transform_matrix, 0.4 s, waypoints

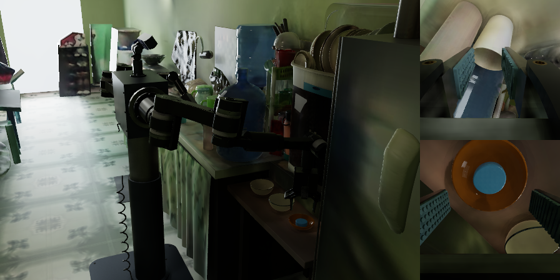R 551 -486 83, 12 18 -98, -83 56 0, 82. L 451 387 213, 35 -57 -74, 60 74 -29, 30. Camera -332 -1656 908, 35 87 -34, 93 -37 0
right matrix: -0.550 -0.826 0.124 0.551 -0.806 0.564 0.181 -0.486 -0.219 -0.001 -0.976 0.083; gripper: 0.082
left matrix: -0.717 0.601 0.353 0.451 0.340 0.744 -0.574 0.387 -0.608 -0.292 -0.739 0.213; gripper: 0.030

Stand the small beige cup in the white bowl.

right matrix: -0.555 -0.823 0.120 0.551 -0.803 0.567 0.182 -0.486 -0.218 0.005 -0.976 0.082; gripper: 0.084
left matrix: -0.569 0.702 0.428 0.490 0.485 0.707 -0.515 0.383 -0.664 -0.085 -0.743 0.209; gripper: 0.031
